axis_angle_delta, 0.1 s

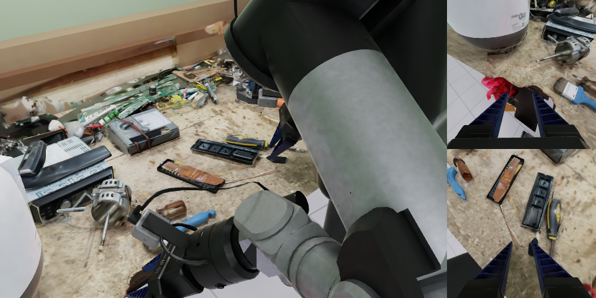R 253 -104 56, 38 34 -86, 67 -75 0, 42. L 172 348 59, 71 39 -59, 47 -88 -1, 55. Camera -225 549 637, 57 -58 -59, -71 -70 0

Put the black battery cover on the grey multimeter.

right position: -0.2 -1.0 0.0; rotation: -0.10 -0.16 -0.98 1.3; gripper: 4.3
left position: 0.0 0.0 0.0; gripper: 5.6
